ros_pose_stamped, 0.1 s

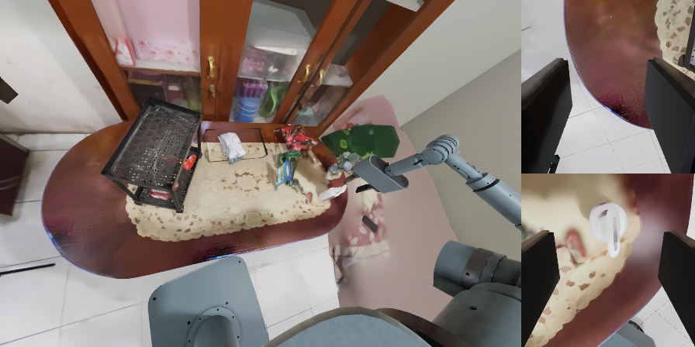R 390 -666 227, 8 -11 -99, -82 -58 0, 58. L 785 285 384, 0 0 -100, -49 -87 0, 42. Base. Head -27 68. Camera 339 -22 785, 30 -40 -87, -34 -89 29
right_pose: {position: {x: 0.3897, y: -0.6657, z: 0.2274}, orientation: {x: 0.886, y: -0.459, z: 0.058, w: 0.029}}
right_gripper: {position: 0.0576}
left_pose: {position: {x: 0.7849, y: 0.2851, z: 0.3835}, orientation: {x: -0.968, y: 0.251, z: 0.000, w: 0.001}}
left_gripper: {position: 0.0415}
base: {forward: 0.0000, left: 0.0000, turn_left: 0.000}
head: {pan: -0.476, tilt: 1.189}

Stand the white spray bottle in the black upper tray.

right_pose: {position: {x: 0.3961, y: -0.6645, z: 0.2234}, orientation: {x: 0.887, y: -0.458, z: 0.065, w: 0.022}}
right_gripper: {position: 0.0580}
left_pose: {position: {x: 0.7848, y: 0.2852, z: 0.3835}, orientation: {x: -0.968, y: 0.250, z: 0.001, w: 0.001}}
left_gripper: {position: 0.0424}
